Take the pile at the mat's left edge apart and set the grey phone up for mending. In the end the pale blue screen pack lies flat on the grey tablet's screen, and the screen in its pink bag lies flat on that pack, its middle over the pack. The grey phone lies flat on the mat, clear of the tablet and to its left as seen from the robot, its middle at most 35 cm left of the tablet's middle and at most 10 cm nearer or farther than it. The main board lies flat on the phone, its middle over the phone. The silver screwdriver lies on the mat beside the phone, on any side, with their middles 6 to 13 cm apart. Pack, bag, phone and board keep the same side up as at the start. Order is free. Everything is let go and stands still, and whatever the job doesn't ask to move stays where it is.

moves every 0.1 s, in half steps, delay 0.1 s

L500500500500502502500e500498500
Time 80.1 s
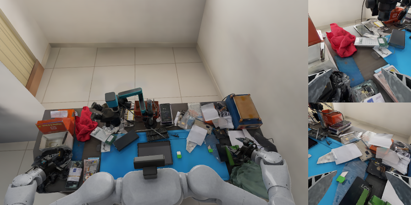C556 R612773356455558568582498557082e607697255 L362775335532559574592501460082e381685244

L500500498499506506500e499494504
L502502498496512511500e499488506
L504502497493518517500e498484511
L504502497492524524500e498478514
L506502497493528528500e497474521
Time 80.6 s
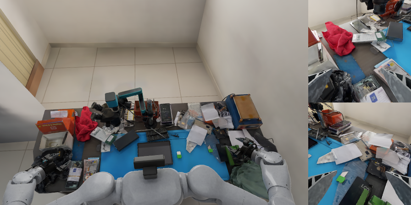C556 R612773356455558568582498557082e607697255 L362775334533565569586509450082e381683246

L508504497491534530500e496472525
L510506496489542532500e495472531
L510506500488546535500e494472538
L513510502488550535500e495472541
L517512505488556535500e494474546
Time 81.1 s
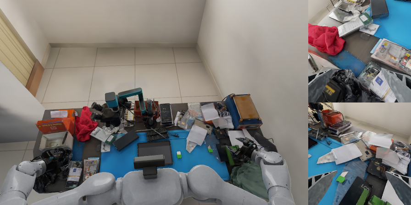C556 R612773356455558568582498557082e607697255 L363777333532582548554526420082e380676254

L521516505488560535500e494476550
L526518508489564532500e495480554
L528522509489568528500e494486558
L530526511488570526500e494492560
L535528512488570526500e494496560
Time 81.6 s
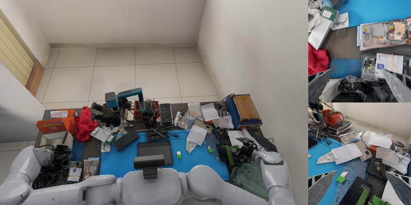C556 R612773356455558568582498557082e607697255 L367781335527593524498526403082e379671265

L540532511490570522500e496500558
L543534513491570518500e496506558
L544536511491568516500e495512556
L546536510490566514500e497518551
L547536512491564510500e496522547
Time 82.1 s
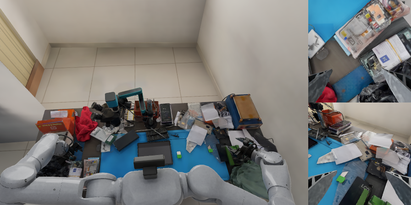C556 R612773356455558568582498557082e607697255 L375788338515599503437512423082e378672279

L547536512493560507500e497524543
L544534509495556507500e497524539
L544532507497550505500e497524533
L540530507496546503500e499526529
L536528506496540503500e498526525
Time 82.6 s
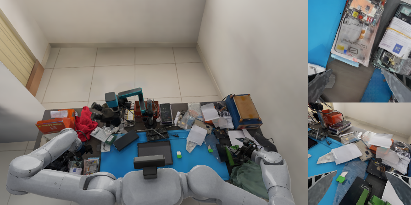C556 R612773356455558568582498557082e607697255 L385796342506600493407503463082e377677289

L532524507498534502500e499522520
L529520505498528502500e499520516
L523516502498522502500e500516512
L516512501500516500500e499512506
L512508500500510498500e498506502
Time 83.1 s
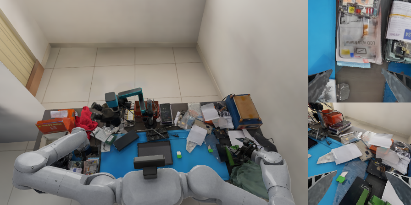C556 R612773356455558568582498557082e607697255 L391801344501600492400500490082e377682293

L506504499e500502502
hold
hold
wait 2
L499510496500502502500
L501520492500506502500
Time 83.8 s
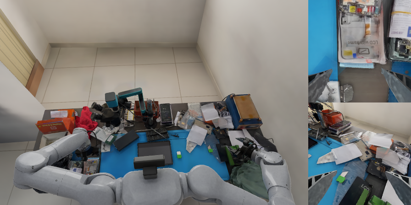C556 R612773356455558568582498557082e607697255 L392802344501600492400500492082e377683294

L503526493
L504526497e511496531
L500526500e512494534
L497528496
L499522494
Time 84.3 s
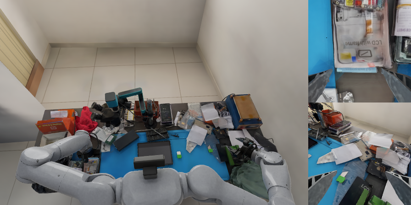C556 R612773356455558568582498557082e607697255 L392808343500600492400500494082e378683299

L500512498
L500506502
L500504502
L500502502500500500460
L500500502500500500460
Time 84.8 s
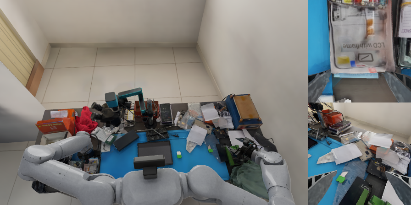C556 R612773356455558568582498557082e607697255 L392810342500600491400500494079e379684301

L500500502500500500460
L500500500500500500460
L500500500500500500460
L500488500
L500478500
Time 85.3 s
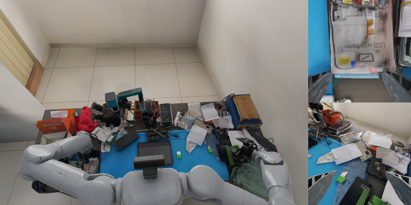C556 R612773356455558568582498557082e607697255 L392810343500600491400499495074e379684301

L518468499498492498490e506474497
L535462494498484498490e508468499
L556452493500478500490
L573448490500472500490
L579446489500472498490
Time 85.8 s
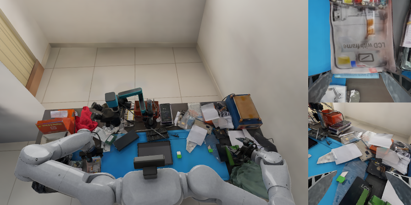C556 R612773356455558568582498557082e607697255 L401801341502599490402500480074e380678300

L575448489498472500490
L563458491498476500490
L554464495500484500490
L528480497500492500490
L510492498
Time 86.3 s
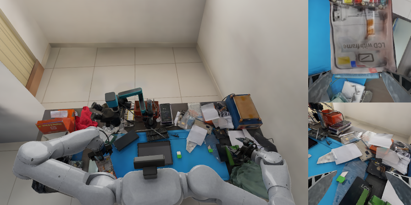C556 R612773356455558568582498557082e607697255 L416791339505599490409500459074e382672300

hold
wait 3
L502500502500498500490e500498502
L510498509500494498490e506494511
L517496519502488498490e516488524
L526496532502482498490e527482538
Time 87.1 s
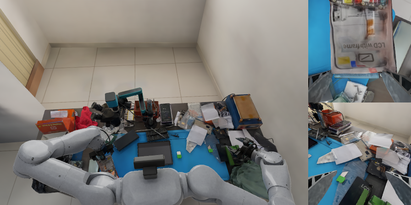C556 R612773356455558568582498557082e607697255 L418790340506599490410501456074e384670302

L537496540502476498490e535480551
L549498548504474499490e545480559
L560502553504472499490e554482568
L570506555502470500490e563488572
L578512556502470500490e570494575
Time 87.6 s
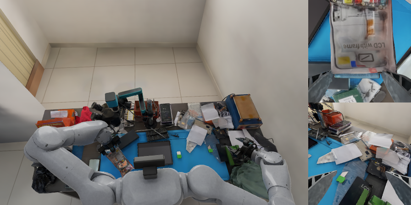C556 R612773356455558568582498557082e607697255 L433790353511599495427504432074e396666316

L590518550504470499490e576500574
L594522541502472502490e581506569
L598526530500474502490e584514565
L601528519498476502490e583518559
L598530506496478503490e582522551
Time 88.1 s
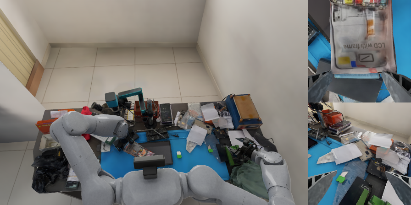C556 R612773356455558568582498557082e607697255 L456795362511599499449505414074e414667332

L592530494496480503490e576524542
L581528486497484505490e567524533
L566524483497488505490e555522525
L552518485496492501490e540518518
L531510491e524510508
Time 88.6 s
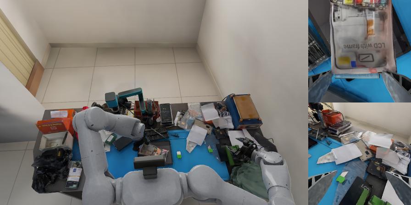C556 R612773356455558568582498557082e607697255 L473801360508600497462501407074e429672340

L512504498e511504504
L504500501
hold
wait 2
L502508502
L502518502
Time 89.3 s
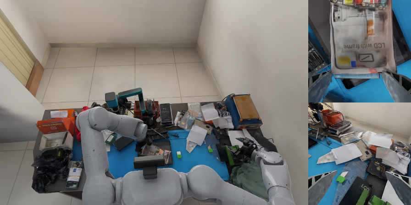C556 R612773356455558568582498557082e607697255 L476802359509600497463500407074e431673341

L500522500
L498524498
L498524500
L500524498
L500518500
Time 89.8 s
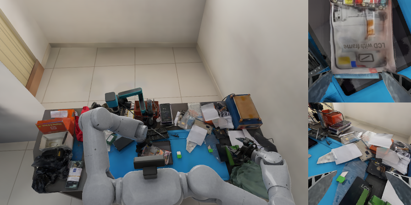C556 R612773356455558568582498557082e607697255 L476807359509600497463500407074e433676343

L500512498e519500503
L498508500e520494501
L496504501
L496500503500500500514
L498500502500500500509
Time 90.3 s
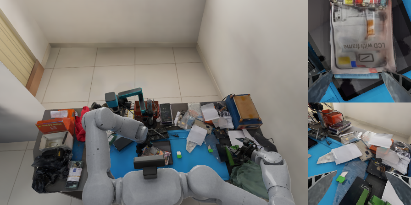C556 R612773356455558568582498557082e607697255 L476809359509600497463500407074e435677343

L498500502500498500508
hold
hold
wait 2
L500482500500500502500
L500464500503500504500
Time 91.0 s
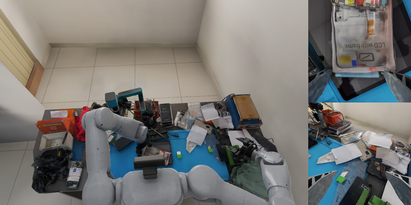C556 R612773356455558568582498557082e607697255 L476808359509600497463500407082e435676343

L485452492503510504500
L469452483500518502500
L447452475501524504500
L434450471503528504500
L438454472503526504500
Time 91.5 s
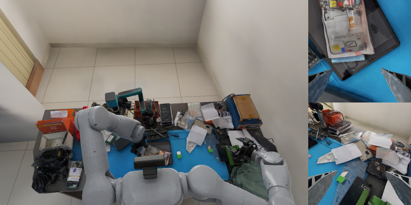C556 R612773356455558568582498557082e607697255 L468798355505600497451500413082e432666338

L447460475503522504500
L471478485500512502500
L491492493
hold
hold
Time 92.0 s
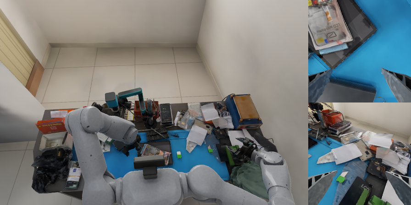C556 R612773356455558568582498557082e607697255 L460792351503600498440500420082e429657333

hold
L496500503502502502500e500498500
L487502506e498500498
L473504511505506503500e491500497
L460506517507508505500e485500494
L448506519509510505500e481498493
L437508521511514506500e478498492
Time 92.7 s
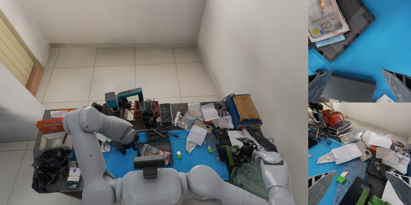C556 R612773356455558568582498557082e607697255 L452793355500600503435502424082e426657332

L428508518511516506500e474500490
L423508513509516507500e472500489
L418508510508518509500e469500487
L416510504508520509500e467502487
L414512496505522507500e465502486
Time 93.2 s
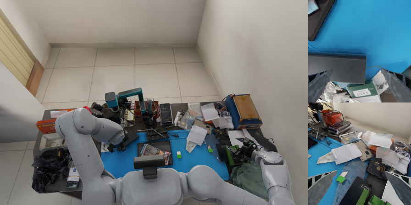C556 R612773356455558568582498557082e607697255 L433795359494599513422504437082e419657329

L414512484503524508500e463502484
L419512475501524506500e462504482
L425514464499524504500e464504482
L428516458497524505500e464506482
L434516448494526503500e464506480
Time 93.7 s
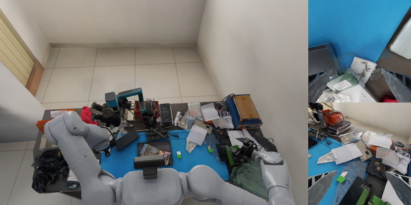C556 R612773356455558568582498557082e607697255 L415797355493598516410501456082e411658325

L441516441492524501500e466506479
L448518434490522500500e468506479
L456518430490522500500e470508479
L461516427489522498500e472506480
L470514428489520496500e474506480
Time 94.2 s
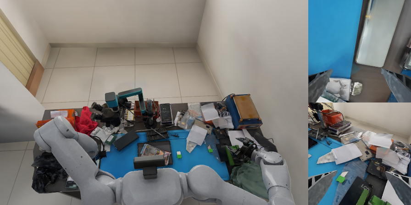C556 R612773356455558568582498557082e607697255 L401802340495599511402497478082e403660320

L474512431489518496500e477506482
L483510436489516496500e479506485
L486508443489512498500e484506487
L492508453491510497500e486504490
L496506466495508497500e490504491
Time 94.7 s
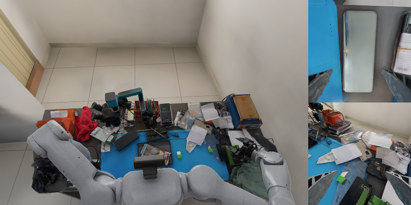C556 R612773356455558568582498557082e607697255 L396804323499600502400499495082e398661316

L498502478e495502495
L498500490e498500498
hold
hold
hold
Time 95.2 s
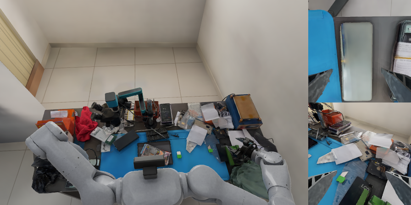C556 R612773356455558568582498557082e607697255 L395805321500600501400500496082e397662316

hold
L502512500
L502522502
L502528500
L500528500
L500520500
L500514500
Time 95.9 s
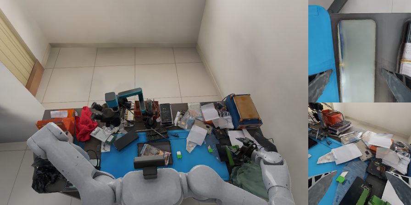C556 R612773356455558568582498557082e607697255 L395810321500600501400500496082e395667317

L500508500
L500504500
L500502502498500500460
L500502502498500500460
L500500502500500500460
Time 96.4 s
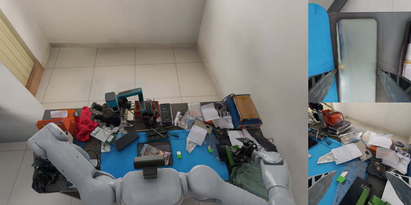C556 R612773356455558568582498557082e607697255 L395811321500600500400500496066e394668318

L500500502500500500460
L500500500500500500460
L500500500500500500460
L500490502
L500480500
